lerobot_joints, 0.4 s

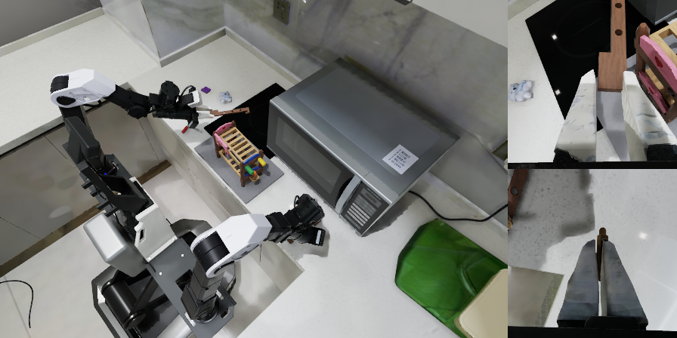R joints -8 108 -54 3 -14 -40, 377 -420 105, 50 -32 -81, 32 -80 51, 8. L joints -29 105 -50 -28 5 12, 406 131 194, 83 -33 -45, -49 -82 -29, 21. Camera 37 -514 989, 35 39 -85, 74 -67 0
{"right_j1.pos": -8.3, "right_j2.pos": 107.9, "right_j3.pos": -53.5, "right_j4.pos": 2.6, "right_j5.pos": -14.1, "right_j6.pos": -39.9, "right_grip.pos": 8, "left_j1.pos": -29.1, "left_j2.pos": 105.4, "left_j3.pos": -50.0, "left_j4.pos": -27.9, "left_j5.pos": 4.8, "left_j6.pos": 12.1, "left_grip.pos": 21}

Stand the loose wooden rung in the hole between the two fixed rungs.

{"right_j1.pos": -1.3, "right_j2.pos": 111.2, "right_j3.pos": -74.6, "right_j4.pos": 32.8, "right_j5.pos": -20.3, "right_j6.pos": -61.2, "right_grip.pos": 0, "left_j1.pos": -45.0, "left_j2.pos": 97.2, "left_j3.pos": -46.8, "left_j4.pos": -27.6, "left_j5.pos": 7.5, "left_j6.pos": 27.5, "left_grip.pos": 0}
